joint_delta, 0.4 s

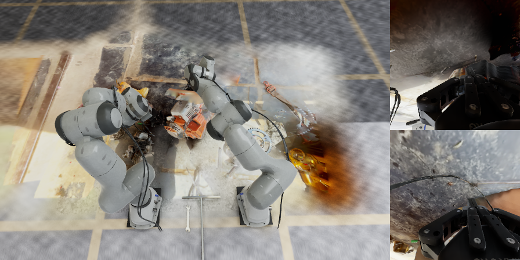R joints -140 -65 145 -62 57 104 -152, 658 35 35, -24 33 -91, -50 -85 -17, 0. L joints 43 18 -42 -139 -28 142 142, 450 211 70, -11 -49 -86, 90 -41 11, 0. Camera -193 16 1232, 46 0 -89, -2 -100 -1

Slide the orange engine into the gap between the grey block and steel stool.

R503502504496497483501500 L504490483486469508502500
